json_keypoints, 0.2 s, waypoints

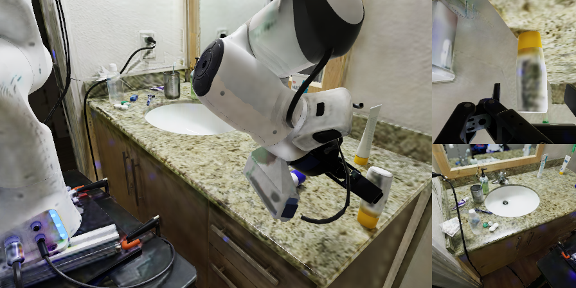R 378 -486 101, 68 -45 -58, 54 84 -2, 73. Camera -98 -579 373, 66 61 -43, 68 -73 2
{"arm": {"points": [296.2, -432.7, 170.2, 353.0, -525.7, 101.6, 403.1, -447.2, 99.9]}}

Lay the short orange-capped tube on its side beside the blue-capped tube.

{"arm": {"points": [302.4, -460.9, 160.2, 375.1, -540.1, 89.3, 409.6, -453.4, 89.4]}}
